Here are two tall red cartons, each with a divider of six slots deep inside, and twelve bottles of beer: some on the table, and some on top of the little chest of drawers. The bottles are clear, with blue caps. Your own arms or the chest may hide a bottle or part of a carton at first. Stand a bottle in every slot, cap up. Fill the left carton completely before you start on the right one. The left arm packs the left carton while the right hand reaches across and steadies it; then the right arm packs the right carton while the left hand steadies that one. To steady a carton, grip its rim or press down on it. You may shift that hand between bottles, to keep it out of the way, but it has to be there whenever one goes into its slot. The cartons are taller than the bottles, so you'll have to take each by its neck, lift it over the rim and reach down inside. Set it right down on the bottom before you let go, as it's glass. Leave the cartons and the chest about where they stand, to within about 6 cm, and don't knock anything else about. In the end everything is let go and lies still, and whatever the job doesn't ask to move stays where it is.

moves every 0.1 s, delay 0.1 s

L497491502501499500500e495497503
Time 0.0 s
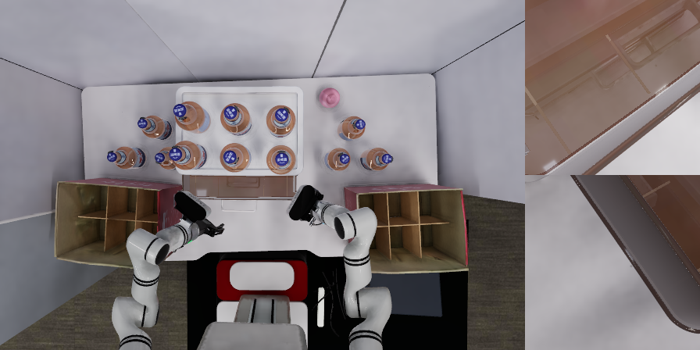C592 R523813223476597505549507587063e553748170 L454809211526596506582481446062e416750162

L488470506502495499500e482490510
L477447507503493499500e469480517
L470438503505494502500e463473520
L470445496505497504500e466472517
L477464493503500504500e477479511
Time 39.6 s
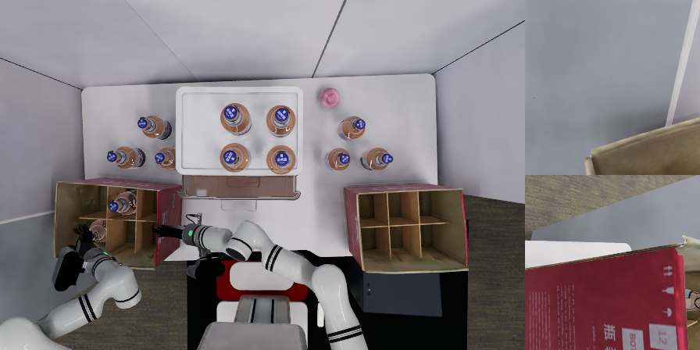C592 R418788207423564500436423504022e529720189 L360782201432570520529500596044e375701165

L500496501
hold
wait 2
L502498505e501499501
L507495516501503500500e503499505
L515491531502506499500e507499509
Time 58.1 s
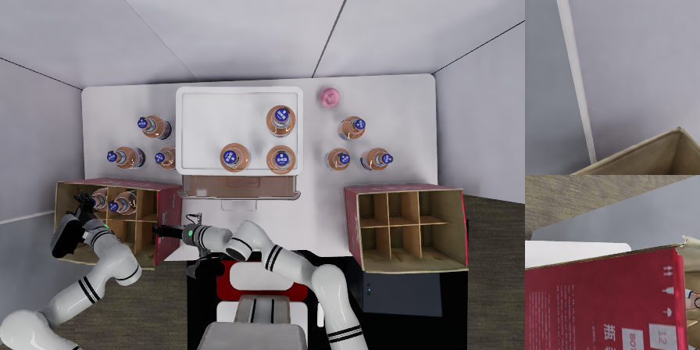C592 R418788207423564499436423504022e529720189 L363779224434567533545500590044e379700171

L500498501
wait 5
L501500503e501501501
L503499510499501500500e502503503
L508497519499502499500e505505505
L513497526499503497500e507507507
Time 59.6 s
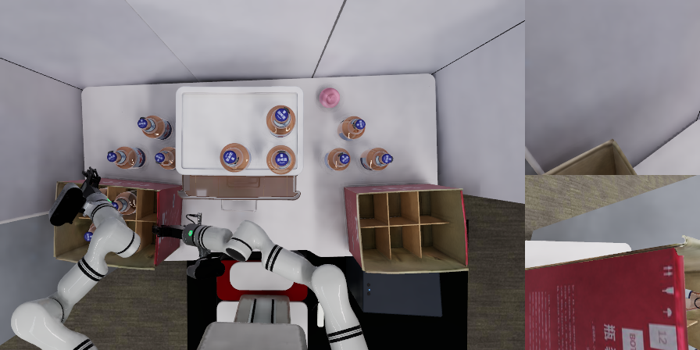C592 R418788207423564499436423504022e529720189 L372775244443576533552502586044e386706177

L528509520493505488500e517512511
L529512515493505488500e517511510
L528514510493505488500e517510509
L528514507493505488500e515509508
L525513504494504489500e514507507
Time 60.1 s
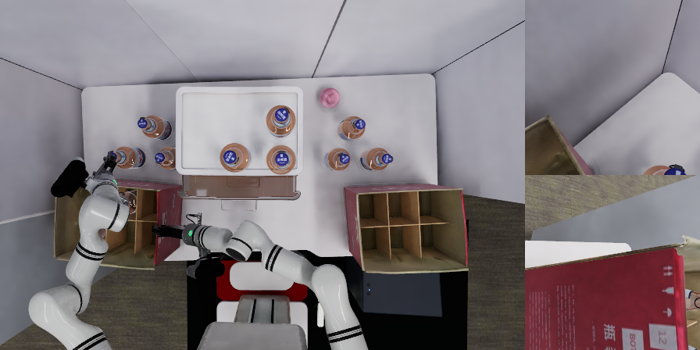C592 R418788207423564499436423504022e529720189 L384780251463589527560501580044e393711181

L521511502495504492500e510505505
L513508501497503495500e506503503
L507504501e503502501
L502502500
hold
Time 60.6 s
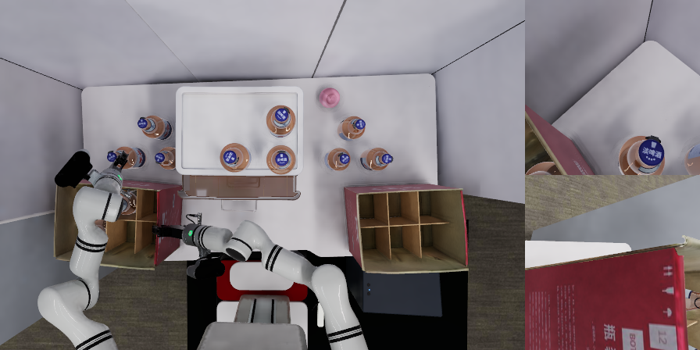C592 R418788207423564499436423504022e529720189 L390783252471593524564500577044e396713183

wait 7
L498505502500500500509
L496510504500500500509
L495513504500499500506
L494514504
L494513504
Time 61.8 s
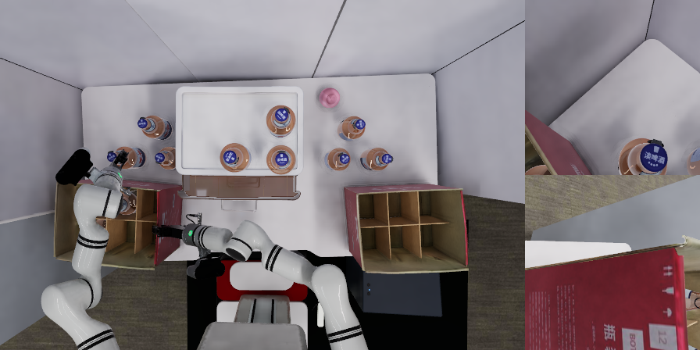C592 R418788207423564499436423504022e529720189 L388788254471593524563500578053e398714183

L495513505
L495513505
L496511505
L498507504
L498507504
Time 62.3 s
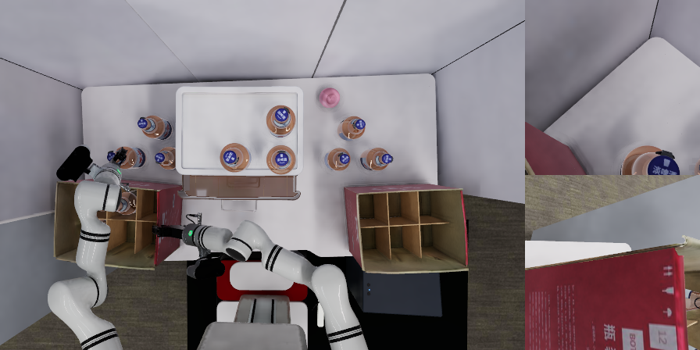C592 R418788207423564499436423504022e529720189 L385794255471593523563500578053e400716184

L497508505
L497508504
L498506504
L499505504
L499505504
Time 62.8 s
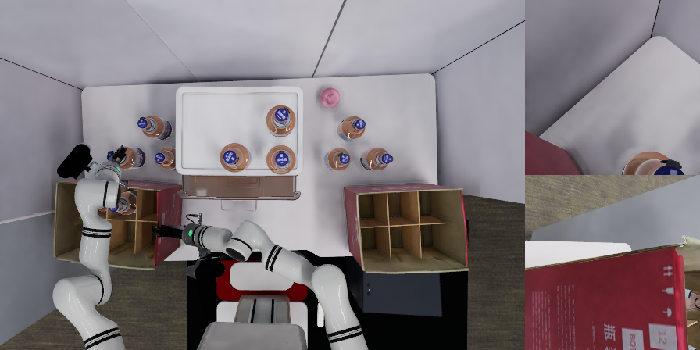C592 R418788207423564499436423504022e529720189 L383798257471593523563500578053e402717185

L499505503
L499504503
L499503503
L500502503500501500487
L500502502500501500487
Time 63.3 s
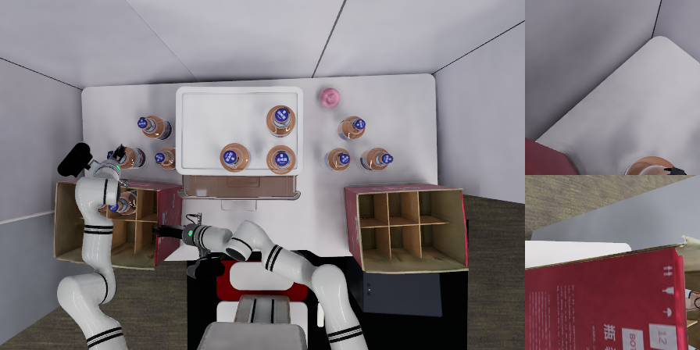C592 R418788207423564499436423504022e529720189 L382801258471593523563501578049e404717186

L501502503501500500491
L501502503
L500501501500500500460
L500500501500500500460
L502499501500500500472
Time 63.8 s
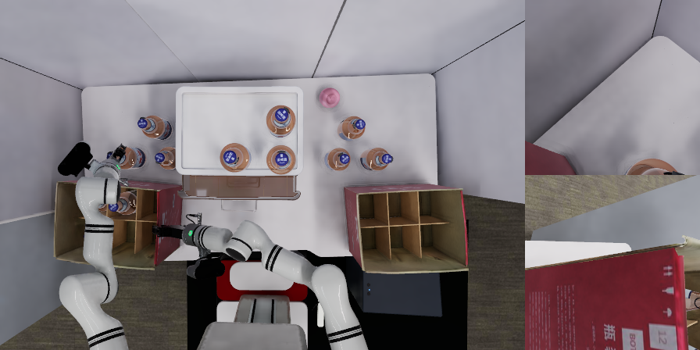C592 R418788207423564499436423504022e529720189 L382802258471593523563500578028e405717186

L502499501500501500472
L502499501500501500472
L501493501
L501487501
L498488503
